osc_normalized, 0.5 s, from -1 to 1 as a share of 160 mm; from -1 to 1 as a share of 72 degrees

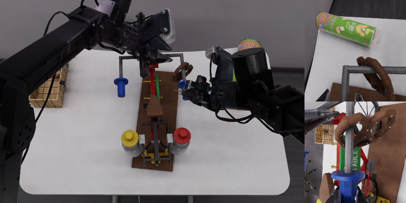R 333 -79 197, 36 67 -64, 5 -70 -71, 17. L 438 -37 200, 6 -79 -62, -100 -7 -1, 28. Camera 2 0 866, 42 0 -91, 0 -100 0

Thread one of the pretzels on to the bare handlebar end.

[0.002, -0.001, 0.001, 0.000, 0.000, 0.000, 1.00, -0.007, 0.000, -0.002, -0.004, 0.004, -0.003, 1.00]
